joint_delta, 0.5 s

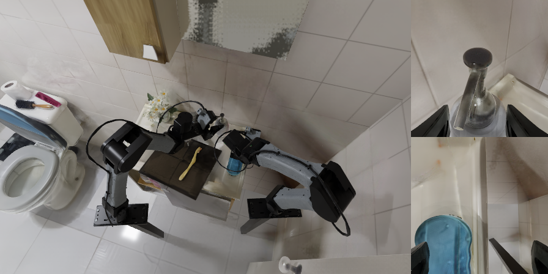R joints 42 70 40 -47 28 57, 219 -218 94, 47 -21 -86, -32 -95 5, 84. L joints -43 118 56 48 21 6, 353 -100 125, 42 -88 -22, -90 -43 -1, 49. Camera -170 -29 965, 47 -1 -88, -4 -100 -1

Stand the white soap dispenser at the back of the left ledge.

R202454519450309176501 L491555539516489488495
